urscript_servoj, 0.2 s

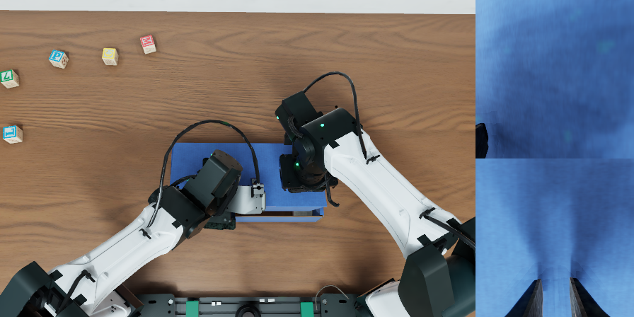R joints 29 95 71 -68 -4 24, 247 -104 122, -6 3 -100, 7 -100 -3, 20. L joints -42 79 41 -20 -1 53, 247 40 88, 39 -33 -86, -91 -1 -41, 94. Camera 40 41 903, 32 -2 -95, 0 -100 2
servoj([0.5044, 1.6628, 1.2478, -1.1851, -0.0730, 0.4167]) # right
rq_move(199) # right
servoj([-0.7354, 1.3799, 0.7069, -0.3575, -0.0120, 0.9317]) # left
rq_move(0) # left

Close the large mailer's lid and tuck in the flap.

servoj([0.4925, 1.6618, 1.1824, -1.0886, -0.0169, 0.4604]) # right
rq_move(202) # right
servoj([-0.7325, 1.4066, 0.6970, -0.3445, -0.0187, 0.9289]) # left
